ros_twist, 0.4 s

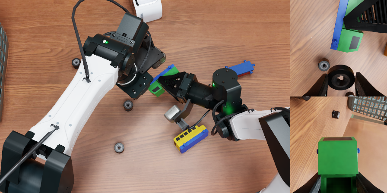R 351 -16 107, 48 83 -27, -1 31 95, 32. L 317 51 161, 9 -28 -95, -71 -69 14, 27. Camera 24 60 916, 33 -3 -94, -4 -100 2

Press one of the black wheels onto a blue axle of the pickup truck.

right_twist: {linear: {x: 0.000, y: 0.000, z: 0.000}, angular: {x: 0.00, y: 0.00, z: 0.00}}
right_gripper: {position: 0.000}
left_twist: {linear: {x: 0.025, y: -0.014, z: -0.007}, angular: {x: -0.05, y: -0.04, z: -0.02}}
left_gripper: {position: 0.024}
